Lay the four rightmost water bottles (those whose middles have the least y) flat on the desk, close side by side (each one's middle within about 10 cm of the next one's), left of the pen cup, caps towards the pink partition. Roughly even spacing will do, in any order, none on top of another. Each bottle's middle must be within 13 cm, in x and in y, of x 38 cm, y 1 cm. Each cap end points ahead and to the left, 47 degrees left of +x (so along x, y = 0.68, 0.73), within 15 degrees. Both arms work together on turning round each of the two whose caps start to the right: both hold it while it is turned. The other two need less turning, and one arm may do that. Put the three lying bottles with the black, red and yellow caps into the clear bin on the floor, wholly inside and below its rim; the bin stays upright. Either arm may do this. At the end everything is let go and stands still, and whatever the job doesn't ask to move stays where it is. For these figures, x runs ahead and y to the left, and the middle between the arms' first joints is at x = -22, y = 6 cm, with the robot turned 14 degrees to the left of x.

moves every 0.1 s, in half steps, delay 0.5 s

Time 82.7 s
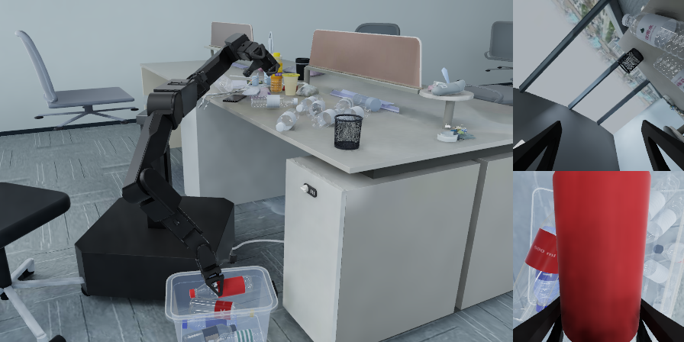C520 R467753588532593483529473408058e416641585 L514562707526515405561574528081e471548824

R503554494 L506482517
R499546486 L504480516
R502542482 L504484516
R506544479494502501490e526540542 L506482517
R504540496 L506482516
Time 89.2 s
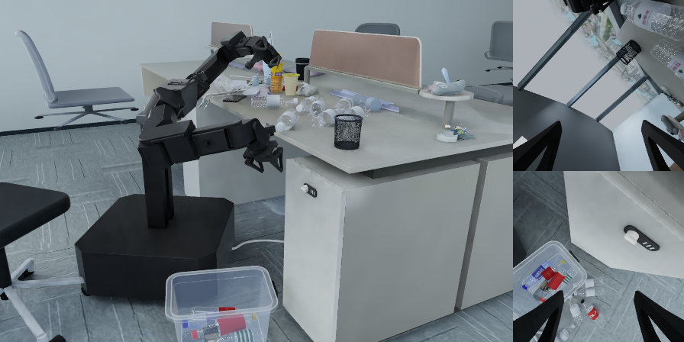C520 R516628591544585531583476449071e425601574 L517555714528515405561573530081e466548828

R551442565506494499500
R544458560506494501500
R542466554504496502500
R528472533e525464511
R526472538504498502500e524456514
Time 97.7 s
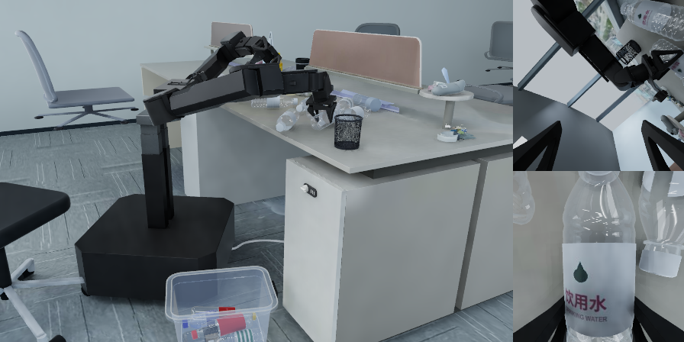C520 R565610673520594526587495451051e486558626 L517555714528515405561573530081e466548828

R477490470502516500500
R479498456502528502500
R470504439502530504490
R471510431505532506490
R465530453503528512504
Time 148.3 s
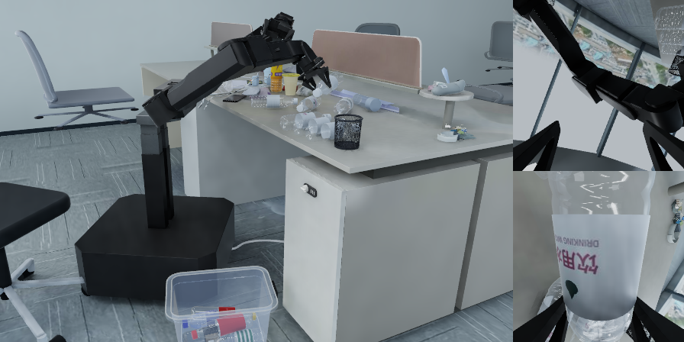C520 R563584679558581490567445450054e477541632 L517539716470537412592536483084e485549811

R449496477496496496490 L526536517
R448508485498496498490 L523538512506500499500e504502498
R440512484498498496490 L525546509508502497500e507502491
R420512480493494495490 L530554503510502499500
R448502485495496494490 L518534498
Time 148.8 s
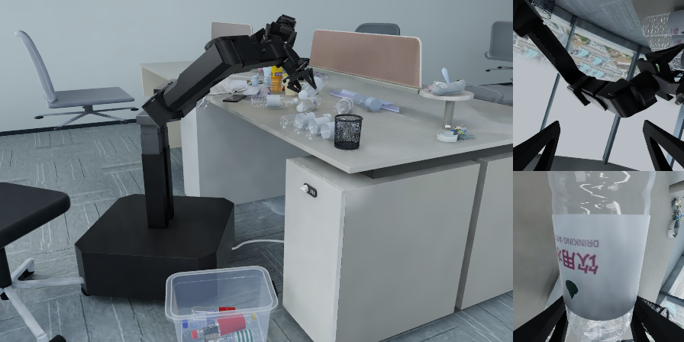C520 R549583675563577490565440454054e468539621 L520545718470542414594529481084e486551811

R449508489494496497490 L519548488506504503500
R440514488494498497490e464490484 L519560486508508501500
R422514486491496495490e451488477 L524572481512510501500e529510465
R449508489494498497490 L519554486510506503500e517500472
R451514493494498497490 L516556480511506505500
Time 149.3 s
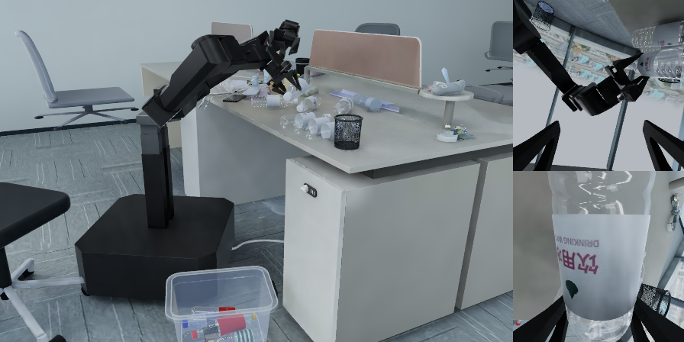C520 R535585673566575491566438457054e458537614 L524551720469545417594526479084e488552810

R445518490491500495490 L512562477509512505500
R427520491490496497490 L515582466511516509500
R439518498490496497490 L505586455513516511500
R456516503490500497490 L499576454513514511500e528506439
R464516506488500497490e491470531 L493568454513516509500e523498435
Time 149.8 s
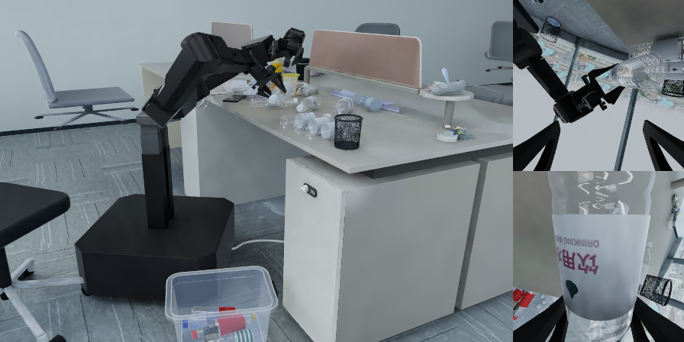C520 R523588671568572488564434461054e452535610 L526561716463551422593526473084e494554803

R477510506490498497490e489470531 L499550474513508505500
R485504510488500499490 L487540475512508503500
R495506511490506501490 L484552478516510500500
R495508513490504503490 L479560472518512502500e507490451
R495508511492502503490 L481552476514510503500e503486455
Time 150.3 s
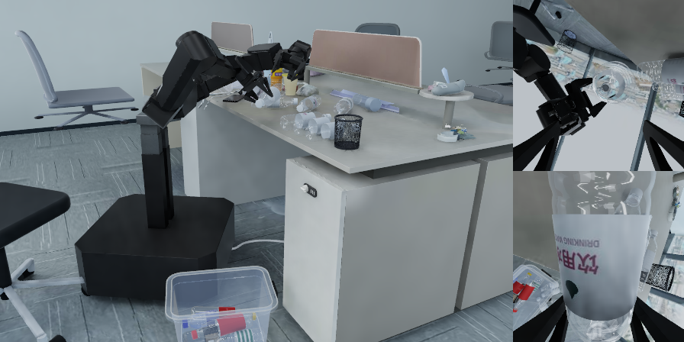C520 R510593671570570483562430465054e449533611 L526578706449555434586534462084e500557792

R496504500e493480525 L485542491514504501500
R498504500e491478525 L484524502510504495500
L480526504511506493500
R500498500496502502490 L480526504510504497500
L482522504510504497500e491478489
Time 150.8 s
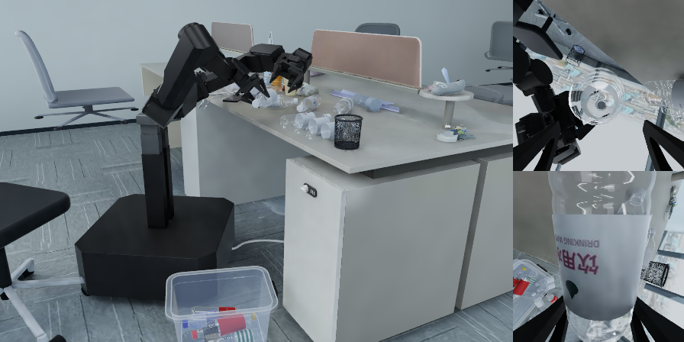C520 R508593673570567478560427469054e449529617 L523588699443560444582540459084e503556783

L484520504510504495500e488474485
L486518501510504495500
L482520502508506497500
L484524504508504499500
L486520503508504499500
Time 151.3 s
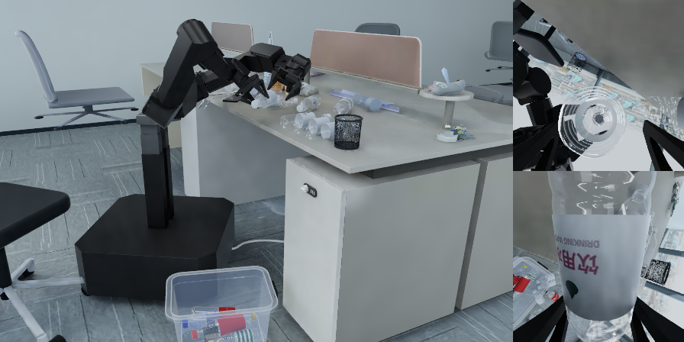C520 R508594673569568476561427470054e448527620 L520592699443563447582539459084e503555780

L490514503506502499500e495488492
L492512503e495488492
L492508505506502497500
L490504503
L490504503
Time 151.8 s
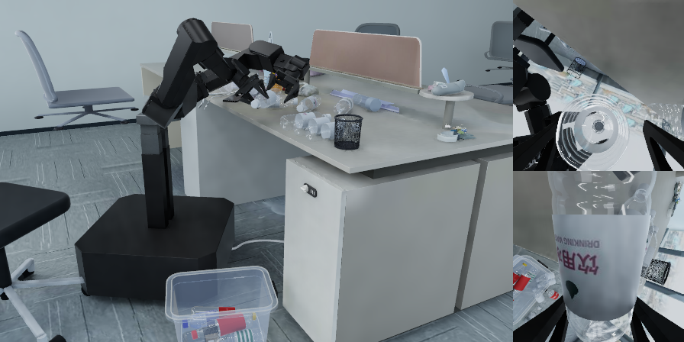C520 R508594673569568476562427470054e448526621 L519594699444565449582539459084e502553778

L494506505
L498504502
hold
hold
L498500500500500500462
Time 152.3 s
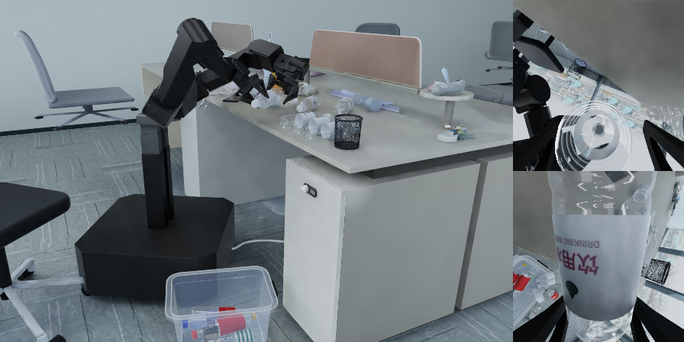C520 R508594673569568475561427470054e448526621 L518595699444566451582539459084e501552777

L498500500500500500462
L500500500500500500475
L502500502500500500494
L502500500500500500495
L504500500500498500495
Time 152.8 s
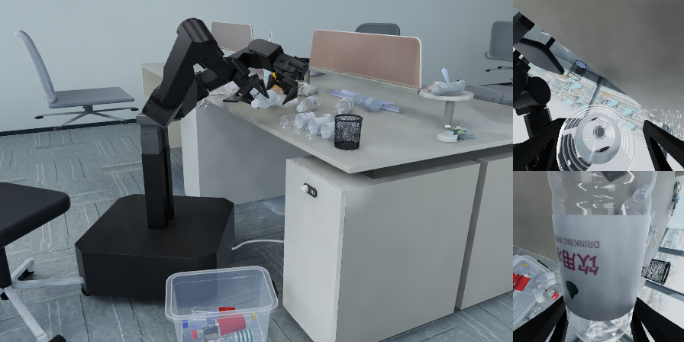C520 R508594673569568475561427470054e448526621 L518595699444567451582539459072e501551777

L502500500500500500495
L502500500500500500505
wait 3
R517496512500484498490 L504494516500484500500
R534490523500470496490 L509488531500468498500
R547482531503462492490 L508476543497460494500
R545482532503462494490e520542456 L506474540495460494500
R545488530506462495490e527550451 L504482536498462496500
R547492529508462497490 L503484534498462496500
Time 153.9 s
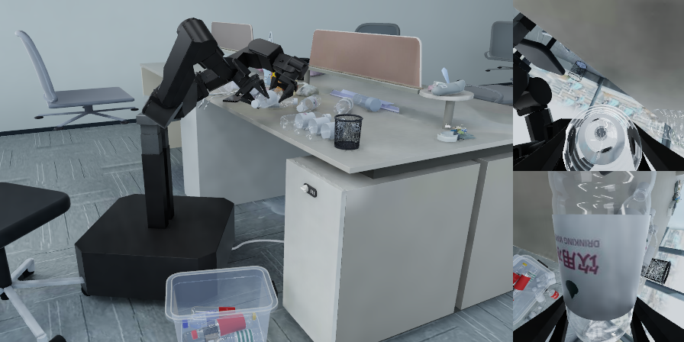C520 R509595672568569475563427472054e449527619 L518596699445568451583539461052e499550780

R545488528506464495490 L503482530497464494500
R545486530505464493490 L501482530497464492500
R545492528506462495490e527542473 L500488524497462494500
R541496526504462498490e530544475 L498490520498462496500
R541498526506462499490 L498492516498464496500
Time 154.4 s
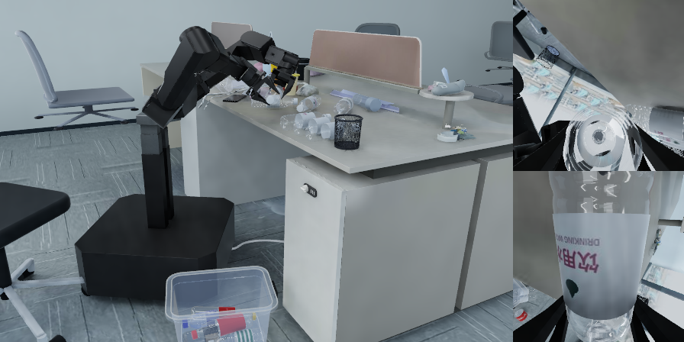C520 R521591680576565500565424496054e452533614 L520593708468569436593536492052e490542794

R539496524504464500490 L497492514498464496500
R536498522504464502490 L495494511498464498500
R534502523502464504490 L493498511498462500500
R533504525500464504490 L493502509498462500500
R533506527500464504490e541526510 L493502509498462502500
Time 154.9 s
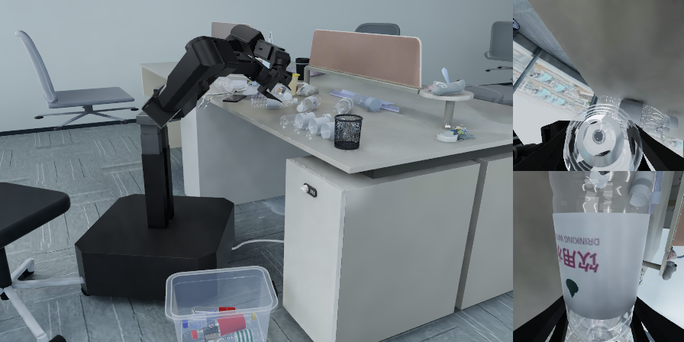C520 R532589686574562526559421518054e457539610 L522591712494570429592532524052e478536802

R531510525499464506490e541528512 L492506503496464502500
R528512521499466506490 L494508501496464502500e479482492
R522514520497466506490 L490508497496464504500
R520514518495466507490 L487508493494464505500
R516512518495466507490 L487506491494464503500
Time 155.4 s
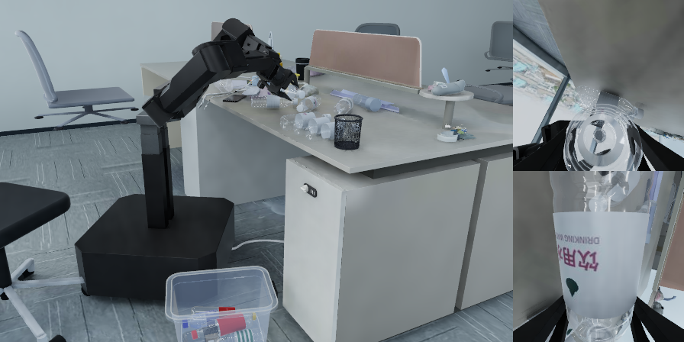C520 R539589692560563550551422537054e463543611 L521591713519569430578533553052e469529804

R512514521493466509490 L485506493494464503500
R506512523493468507490 L483504494492464503500
R502510524493468507490e530506533 L483502494492466501500
R497510526490466505490 L481502496492466501500
R495506531490466505490 L482498498494466501500
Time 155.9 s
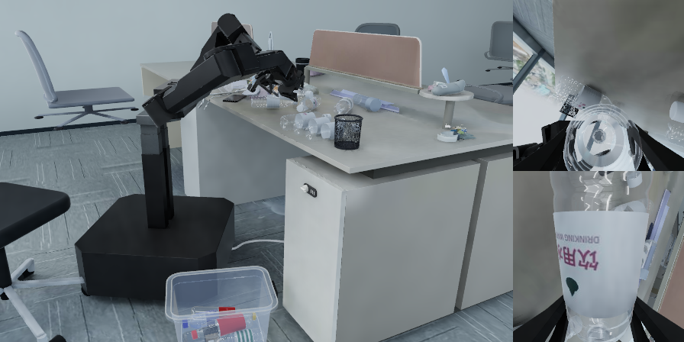C520 R543591697537568563538427557054e471545617 L519594711538567436554540574052e464524799

R490500535490466503490 L478492502494466499500
R490498535490466503490 L480490502494464497500
R486492538490464501490 L478488502494466497500
R484488538492466499490 L480484502494466497500
R482486540492466499490 L478482504496466496500
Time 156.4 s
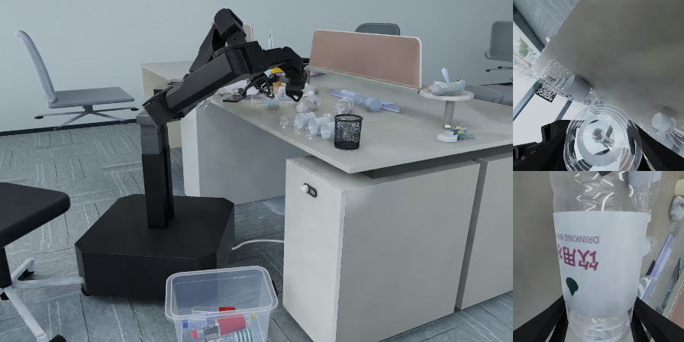C520 R542592704513575565520434572054e477545626 L515594710555563446526549583052e460519791

R480488540494466499490 L481482506496466496500e473484473
R491492525496480498490 L490488503500480496500e495496492
R494498519496484498490 L492492501500484498500
R490498521496478500490 L492494503498480500500
R491500525496478500490 L494494503498480500500
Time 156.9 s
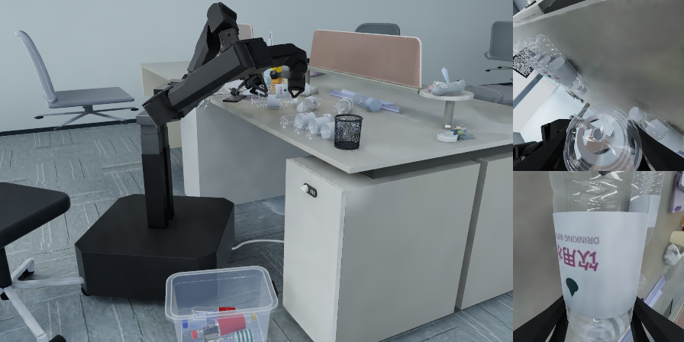C520 R537590714491579560495439579054e481543637 L510592710570561463497555584052e453514783

R497502514498488500490 L498494502500488498500e506502495
R497506512498490500490 L498498502502488500500e516504500
R495508511498488502490 L498498498498488502500
R499510510498488500490 L500500498496488502500
R499510510498488500490 L500502498498488502500
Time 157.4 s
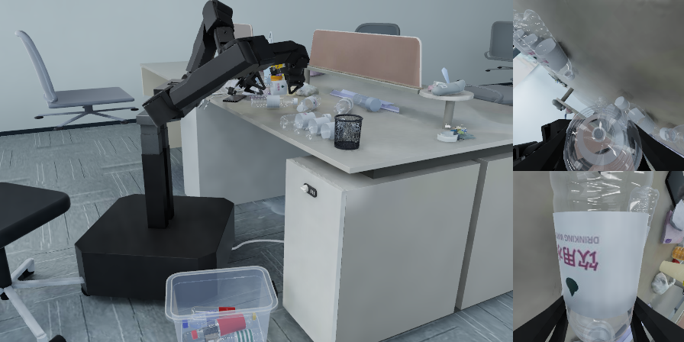C520 R534588721479581555478441578054e483542645 L508590712577559477481556580052e449511778

R499512510498488502490 L500500498498488502500e520506498
R499508510498488500490 L500498500500488500500e524508502
R502512504498494500490 L502502498498494502500
R504514500
R506514497e503502508
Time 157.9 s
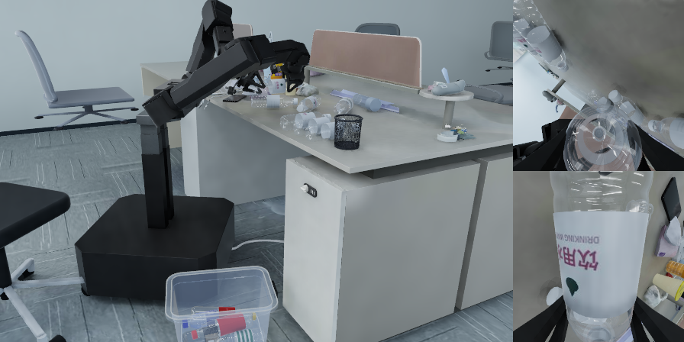C520 R532588724474581552471442576054e484542649 L507589712579559485473557578052e449511776

R506512497e503502508
R506512497
R504510498
R504508498
R502506500
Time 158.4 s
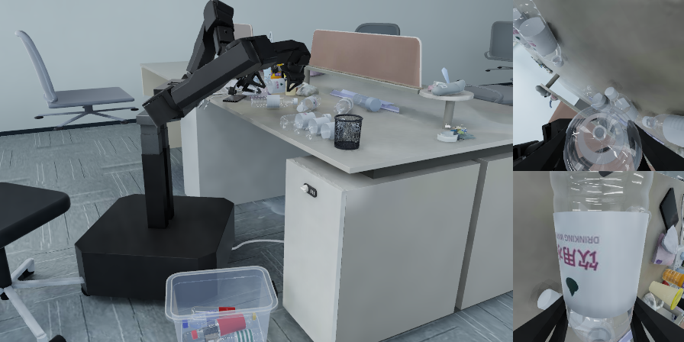C520 R531587726471581551466442574054e484542651 L508589713581558490469556577052e451511775

R502504500
R502504500
hold
hold
hold
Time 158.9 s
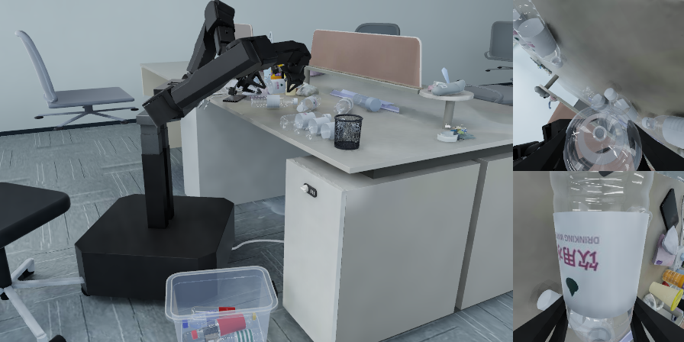C520 R531588726471581550466442574054e485542651 L508589713580559490468556576052e452512775

L500498500500500500534
L500498500500500500534
L502498500498498498523
R498494500 L502500502500498500505e524510516
R498496500 L483480512500500502500e502508540
R498498500e492490503 L465462516495504507500
R498502498e492490503 L464436524496504498500
R515504470497502488490 L464422526491506489500
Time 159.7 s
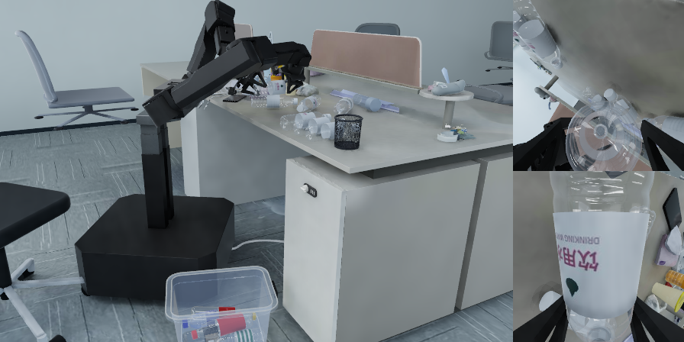C520 R532589726470582550467443575054e485542652 L507589712580559489468556576084e452512777

R529498451493502475490 L469424527482508486500
R525494451494502481490 L478450524487506489500
R519492448490502481490 L491468513489510487500
R519496450481498474490 L500478500486514485500
R512494444473496475490 L510480495482518486500
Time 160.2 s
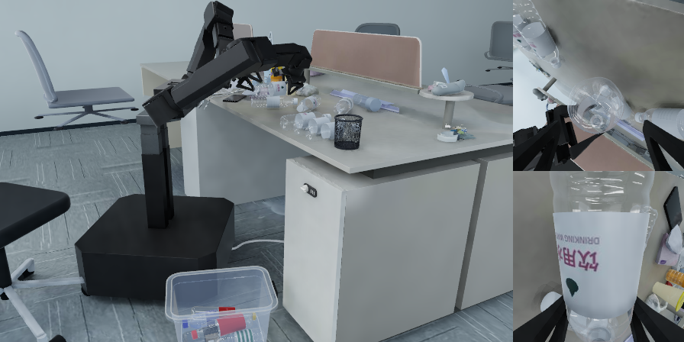C520 R533591725472582551465442574054e484542652 L501581717578561486468557576084e449514787

R510494445470498479490 L517488490483518488500
R510504441466500485490 L518500484485518493500
R510514439465500490490 L518498482487520491500
R514522436463500494490e498496504 L520492484487520491500
R512526438461500496490e505504506 L520496484489520493500
